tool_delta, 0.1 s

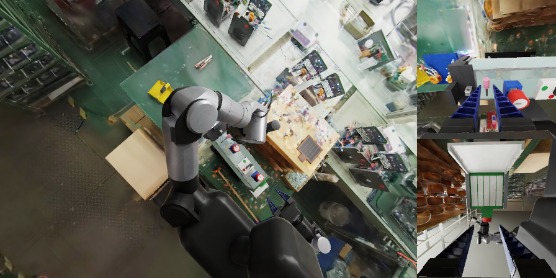R 451 797 -197, -61 24 76, -78 0 -63, 60. L 238 800 97, 1 100 0, 63 0 -78, 30. Camera 1058, 15 98 10, 99 -16 0

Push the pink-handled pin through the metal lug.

R500500500500500500501 L499498506500500500501
